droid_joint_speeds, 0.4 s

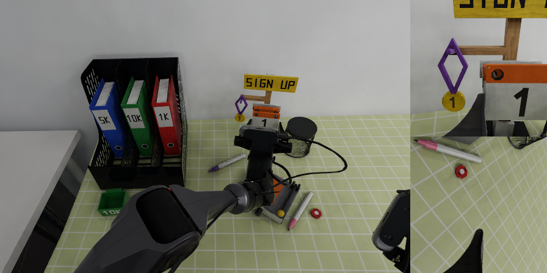R joints 9 38 -24 -13 40 -44, 198 -301 165, 66 -5 -75, 63 -50 59, 83. L joints -55 143 -97 -53 -53 33, 478 -120 124, 97 -25 -2, -25 -97 4, 72. Camera 23 24 591, 67 4 -74, 0 -100 -5

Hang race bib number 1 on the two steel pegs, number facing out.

[0.00, 0.00, 0.00, 0.00, 0.00, 0.00, 0.18, 0.00, 0.00, 0.00, 0.00, 0.00, 0.00, 0.34]
